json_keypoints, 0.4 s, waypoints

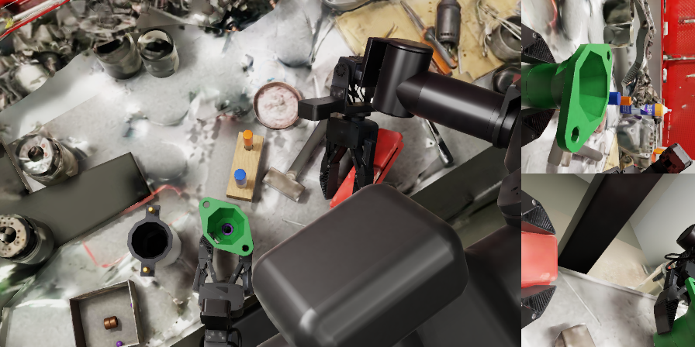R 199 -165 60, -72 50 -48, 67 34 -65, 60. L 258 52 51, 81 -53 -24, -54 -84 0, 50. Camera 99 71 1203, 19 -11 -98, -49 -87 0
{"right": {"points": [285.1, -225.0, 117.6, 171.6, -179.1, 85.8, 225.6, -151.5, 33.6]}, "left": {"points": [160.5, 115.1, 80.1, 239.3, 22.5, 51.1, 277.2, 81.2, 50.8]}}

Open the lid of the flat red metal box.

{"right": {"points": [298.6, -218.1, 109.4, 183.3, -173.4, 88.3, 225.2, -152.3, 31.7]}, "left": {"points": [160.6, 115.4, 79.9, 250.9, 40.7, 50.7, 265.6, 63.5, 50.7]}}
